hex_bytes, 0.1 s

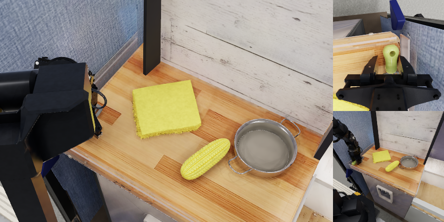R -152 569 369, -16 98 12, -78 -20 59, 30. Camera 588, 0 82 57, 100 0 0

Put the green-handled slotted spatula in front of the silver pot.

8008008007FC8017EE9C9
